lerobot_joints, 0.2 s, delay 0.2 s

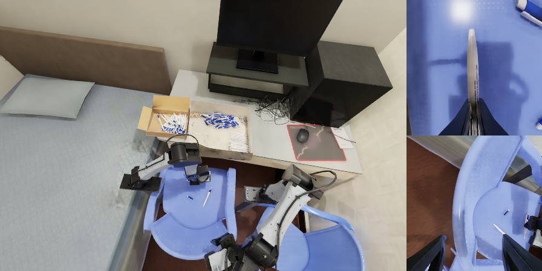R joints 148 89 69 -48 27 25, -254 -79 406, -4 56 -83, 89 39 23, 60. L joints -71 145 49 15 -1 12, 105 42 40, 7 -14 -99, -99 -13 -6, 9. Camera -194 -7 1210, 48 3 -87, 10 -100 2
{"right_j1.pos": 147.5, "right_j2.pos": 89.3, "right_j3.pos": 68.8, "right_j4.pos": -47.7, "right_j5.pos": 27.0, "right_j6.pos": 24.6, "right_grip.pos": 61, "left_j1.pos": -70.6, "left_j2.pos": 145.1, "left_j3.pos": 49.0, "left_j4.pos": 15.1, "left_j5.pos": -1.2, "left_j6.pos": 12.0, "left_grip.pos": 9}

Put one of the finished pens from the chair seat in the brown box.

{"right_j1.pos": 147.5, "right_j2.pos": 89.3, "right_j3.pos": 68.8, "right_j4.pos": -47.7, "right_j5.pos": 27.0, "right_j6.pos": 24.6, "right_grip.pos": 61, "left_j1.pos": -76.4, "left_j2.pos": 130.6, "left_j3.pos": 47.9, "left_j4.pos": 1.7, "left_j5.pos": -2.2, "left_j6.pos": 12.1, "left_grip.pos": 0}
